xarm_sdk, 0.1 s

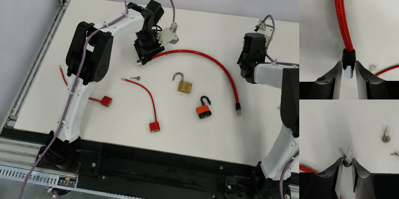R 481 -274 79, 83 -26 -50, -28 -96 3, 16. L 441 124 39, 16 -19 -97, -87 -49 -4, 23. Camera -197 6 867, 48 7 -87, 16 -99 1
right.set_servo_cartesian([481.0, -273.9, 79.1, 176.4, -60.0, -13.2])
right.set_gripper_position(149)
left.set_servo_cartesian([441.0, 124.3, 39.1, -177.3, -14.2, -61.4])
left.set_gripper_position(213)

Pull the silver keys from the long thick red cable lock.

right.set_servo_cartesian([528.0, -343.2, 89.3, 180.2, -59.2, -9.4])
right.set_gripper_position(0)
left.set_servo_cartesian([428.9, 113.3, 16.5, -181.5, -13.2, -63.1])
left.set_gripper_position(366)
